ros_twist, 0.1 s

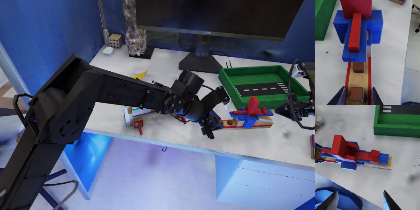R 298 -343 170, 54 25 -81, 25 -96 -13, 53. L 343 -201 63, 9 -83 -55, -99 -11 1, 31. Camera -57 8 536, 71 -2 -71, 0 -100 3

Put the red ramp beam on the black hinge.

right_twist: {linear: {x: 0.000, y: 0.000, z: 0.000}, angular: {x: 0.00, y: 0.00, z: 0.00}}
right_gripper: {position: 0.053}
left_twist: {linear: {x: 0.103, y: 0.176, z: 0.106}, angular: {x: -0.02, y: 0.00, z: 0.21}}
left_gripper: {position: 0.000}
